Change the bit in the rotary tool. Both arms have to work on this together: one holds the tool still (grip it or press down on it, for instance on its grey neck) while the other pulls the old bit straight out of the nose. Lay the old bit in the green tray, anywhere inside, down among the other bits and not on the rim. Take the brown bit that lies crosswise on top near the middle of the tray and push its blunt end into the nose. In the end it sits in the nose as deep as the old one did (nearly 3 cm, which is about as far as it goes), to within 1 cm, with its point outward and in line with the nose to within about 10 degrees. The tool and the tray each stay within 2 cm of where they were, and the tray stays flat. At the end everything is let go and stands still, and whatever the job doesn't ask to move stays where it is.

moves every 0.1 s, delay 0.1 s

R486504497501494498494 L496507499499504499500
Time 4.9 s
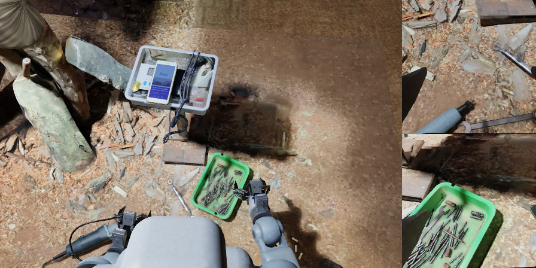C565 R543832354489560579599503511102e574772207 L434832324512561578598503483102e407751183

R472509493502487495494 L492514498498508498500
R474510492501489496495 L488514499498507500500
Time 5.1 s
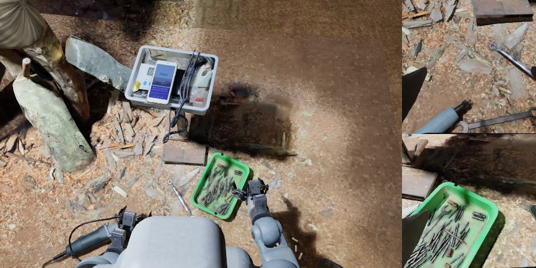C565 R541832354488559579599501514101e575772207 L435833324515562577598501480102e406751184

R474510492501489496493 L489514499498507499492
R468510493502486495494 L491515499498509498492
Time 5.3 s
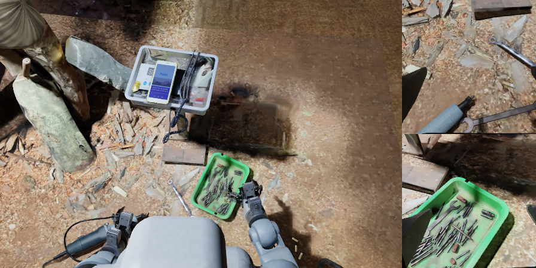C565 R534834352482559579597497525096e578771209 L432837323521563575596499473101e400751186

R474510493501489496495 L488513499499507500494
R474510493501489496492 L488514499499507499495
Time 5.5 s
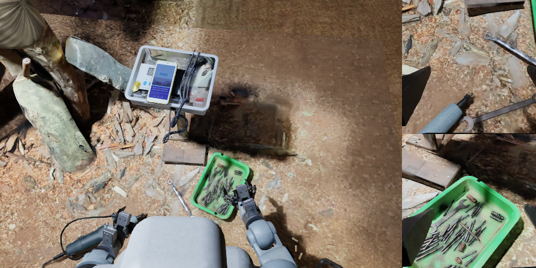C565 R528836350477559578594493533092e581770210 L431839323526563573595498468095e396751188

R469510492501486495493e515499516 L490516498498508498500
R474509493501489497495e513499515 L487514499498506499500
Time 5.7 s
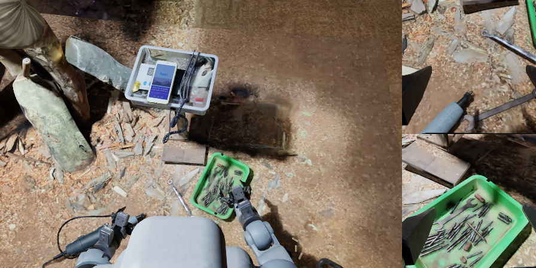C565 R523838349473559576591490541087e582770213 L430842322532563571592496462092e393750191

R474508494501489496493 L490514499498507499495
R469511492502486495494 L490516499498509498500
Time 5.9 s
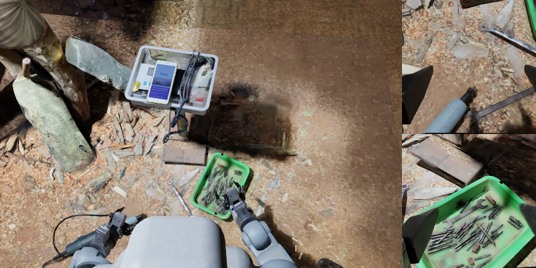C565 R519839348469559575588488546085e585770215 L428844322534564569591495459091e390750193

R474509493501488496495 L489514500498507499500
R475510492501489496492 L488515499498507499495
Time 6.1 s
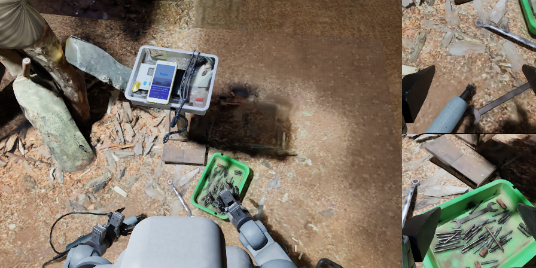C565 R513841347464559572583484554080e586771218 L427847322540564565588493453088e386751196

R470510492502486495493 L490515499498509498500
R474509493501489496495 L489514499498506499500
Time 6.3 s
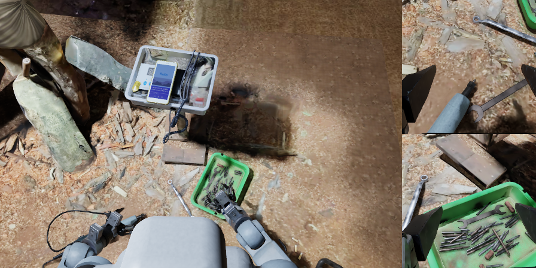C565 R508842346461560570578481560077e587771220 L425849322544564562585491449086e384751199

R475509494501489496493 L490515499498506499500
R469511492502486495494 L492517497498509498500
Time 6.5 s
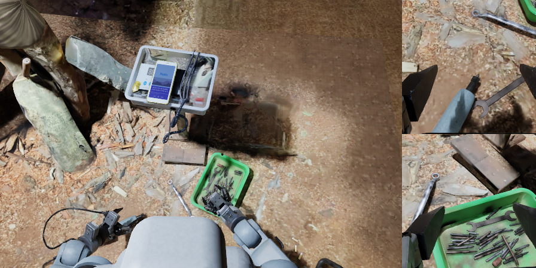C565 R503844344456560567572478566073e587772224 L423852322548565559583490445083e381751202

R475509493501489496495 L490514499498507499500
R475509493501489496492 L490515499498507499493
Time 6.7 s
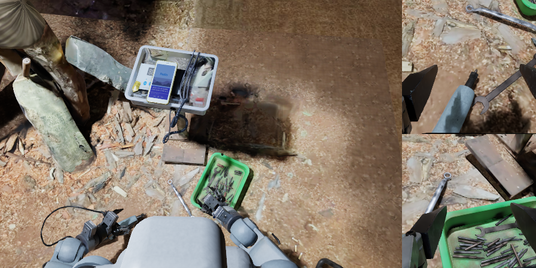C565 R496846342452561563563475573068e587773228 L421855321553565554578488439083e378753207

R469511492502486495493 L491516498498509498493
R474509494501489497495 L489515499498506499495
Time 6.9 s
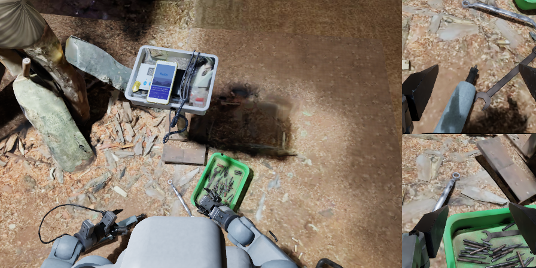C565 R491848341449562559556472578063e587774231 L420858320557565550574486434080e376753210

R474509494501489497493 L489515499498506499494
R470512493502487495494 L492516497498509498495
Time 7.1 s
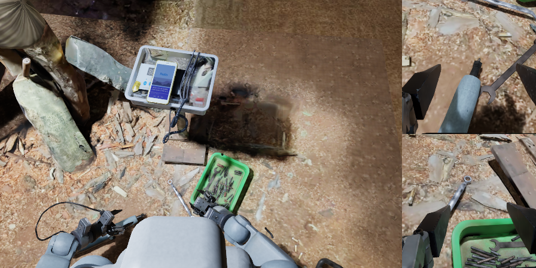C565 R485850340446563556549470582060e586776235 L418860320560565547571484431076e375755215

R474510494502489496495 L490514500498507499500
R475511494501489496492 L489515499498507499500
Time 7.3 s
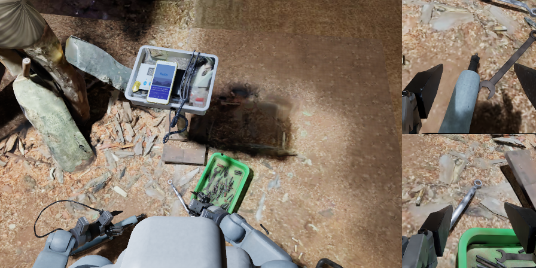C565 R479852338443564552541467585056e585777239 L417863319564565542566482427073e374756219

R472515492502486495493 L490517497498509498500
R475511494502489496495 L489514500498506499500
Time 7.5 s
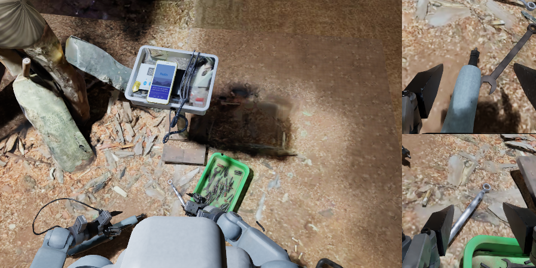C565 R476854337442565549535466587053e584778242 L416865319566564539562481424073e374758222

R477514494501489496493 L489514500498506499493
R472517493501487495494 L490516498498509498493
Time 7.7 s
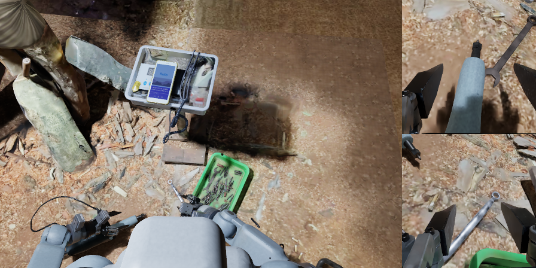C565 R470856336439566545526463589049e582779246 L414868319569564534558479422073e373760227

R477513495501489496495 L490515500498507499495
R477514494502489496492 L491515501498506499494
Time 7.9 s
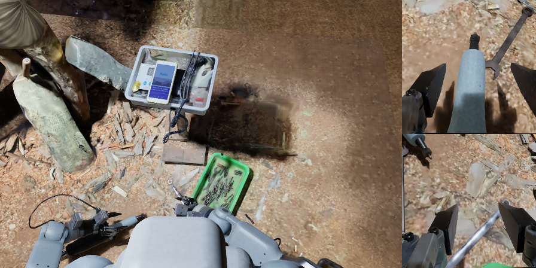C565 R464860334438568539515462591044e579780252 L412871318572563528552477417067e374762233

R475519493502486495493 L491516498498508498495
R477516494501489496495 L491514500498506498500
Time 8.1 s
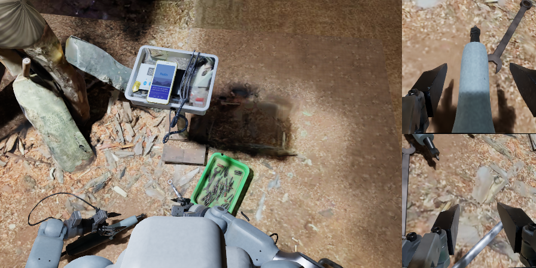C565 R459863333437569534506460592040e577781256 L410874317575563523546476415064e375764238

R479517496502489495493 L494508501
R475520493502486495494 L499503500
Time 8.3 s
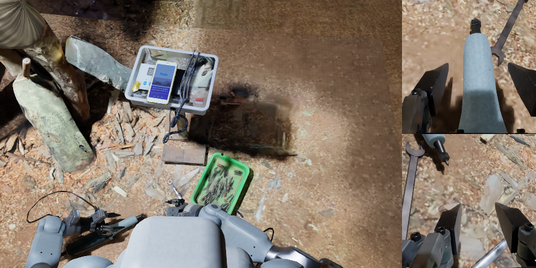C565 R455866332436571530498459591036e573782260 L409876317576562520543474414062e376766243

R478515494501489496495
R482516496501490495492
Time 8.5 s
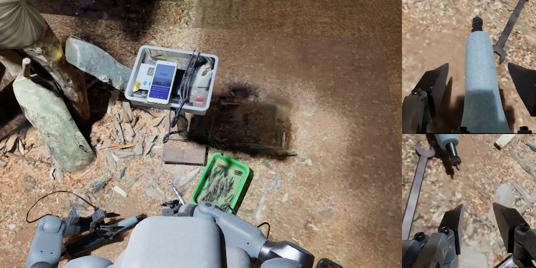C565 R450869331436572526489458590032e570783264 L408876317576562520543474414062e376767244

R481518494502489495493 Le496496502
R479516495502489496495 Le495496502
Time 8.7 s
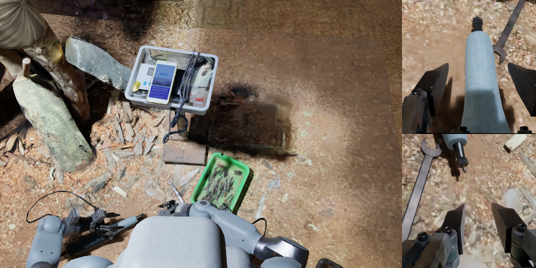C565 R446872330436574521480458588028e565783268 L409876317576562520543474414062e376766244

R489511497500494497500
R492509498500495498494
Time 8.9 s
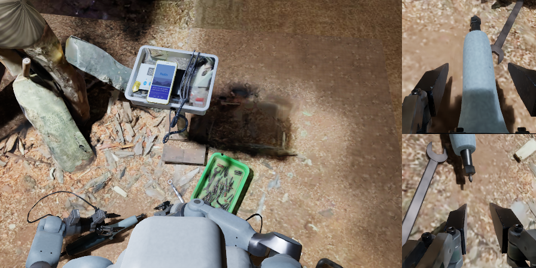C565 R442874329437575518474457587025e562783271 L409876317576562519543474414062e376766245

R491509497501494498494
R490509497501494498495
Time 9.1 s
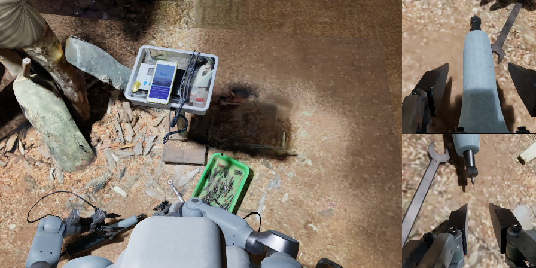C565 R441876328437576516471458586023e560783273 L409876317576562519543474414062e376766245

R492507498501496498500e492497514
R494506498500497498500e494496513
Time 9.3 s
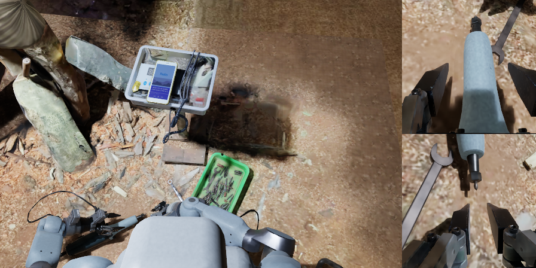C565 R438878328437577514466457584019e557783276 L409876317576562519543474414062e375766245

R495505499501496498500
R494505499501496499500
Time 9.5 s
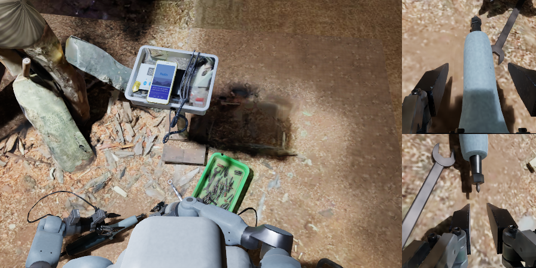C565 R437879327438578513464458583019e556783278 L409876317576562519543474414062e375766245

R495505498500497499500
R496505498500497498500 Le495496502
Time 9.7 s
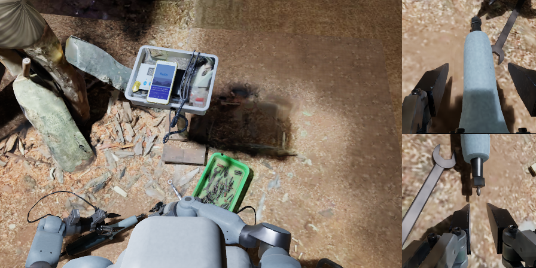C565 R435880327438578511462457582019e554782279 L409876317576562519543474414062e375765245

R497503499 Le496496502
L500501498
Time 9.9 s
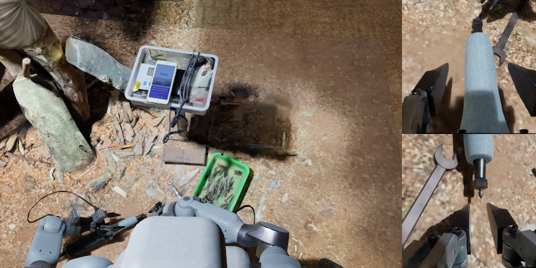C565 R435880327439578510460458581019e553782280 L409876317576562520543474414062e375765245

hold
hold
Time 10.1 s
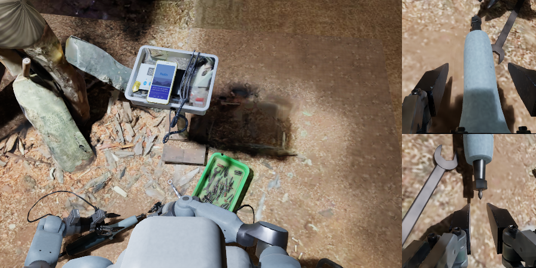C565 R434880327439579510459458581019e553782280 L409876317576562519543474414062e374765245

hold
hold
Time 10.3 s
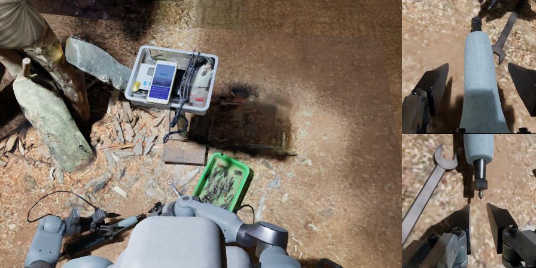C565 R434881327439579510459458581019e553782280 L409876317576562519543474414062e374765245

hold
hold
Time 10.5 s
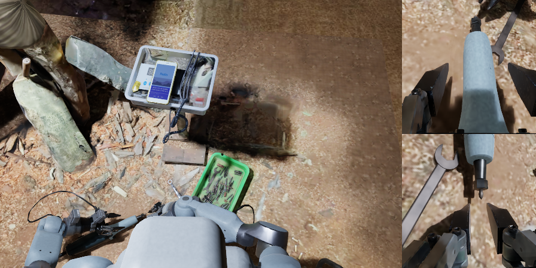C565 R435881327439579510459458581019e553782280 L409876317576562519543474414062e374765245

hold
R496501500500501500500 L508506502
R492502500 L514510503500499501500
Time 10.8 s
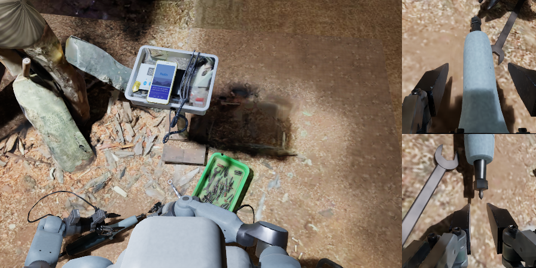C565 R434881327439579510459458581019e552782280 L409877317576562519543474414062e375765245

R493501500 L515509501
R495503500 L512507500500500500493
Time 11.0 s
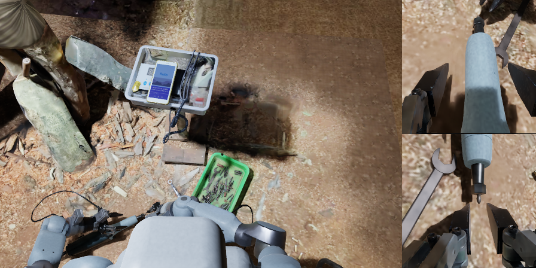C565 R432881327439579510459458581019e551782280 L412879318575563520544474414062e376766246

R497505501500501500500 L511508501500500499494
R496504500 L510508501500500499495
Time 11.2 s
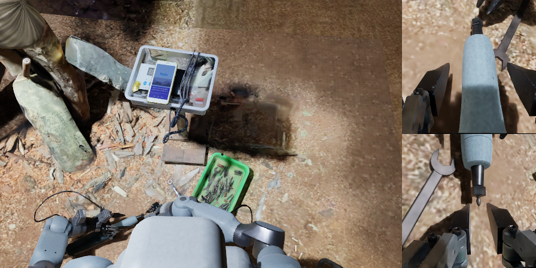C565 R432881327439579510459458581019e550782281 L413880318575563520544475414060e376766245

R497504500 L507507501
R497503499e498498505 L505505501
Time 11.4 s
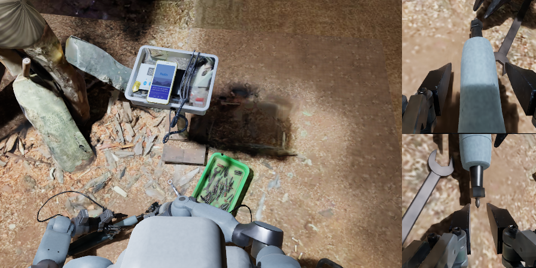C565 R431882327439579511460458581019e549782281 L416881318576562520544474414056e378768246

R497504500e498498506 L505505501
R497505502 L505506500
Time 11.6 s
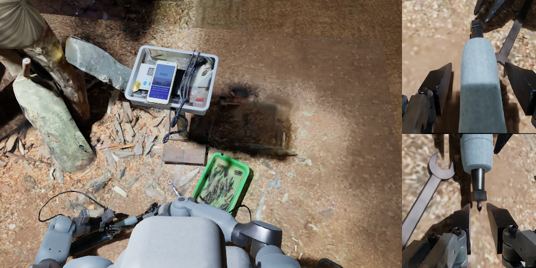C565 R430883327439579511460458582019e548782281 L416882319576562520544474414055e379769247

R496505502 L506506501
R497504501 L505505501
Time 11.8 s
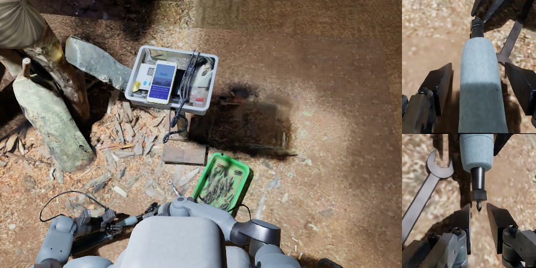C565 R430884327439579511460458581019e547782282 L417883319576562520544474414055e379769248

R499502501 L503503500
hold
